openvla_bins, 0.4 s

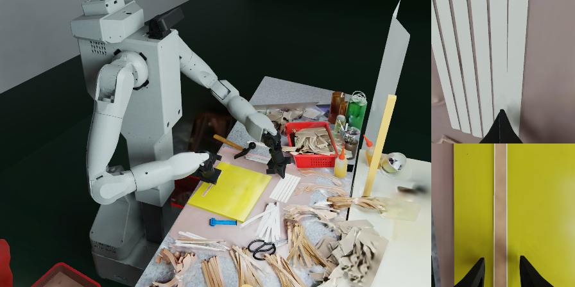R -16 182 2030, 18 54 82, 89 26 -37, 30. L 328 159 2077, 31 86 40, -82 3 57, 0. Camera 1327, 0 -83 -56

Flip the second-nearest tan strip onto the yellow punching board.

129 111 115 128 129 128 87 128 132 131 128 128 128 0
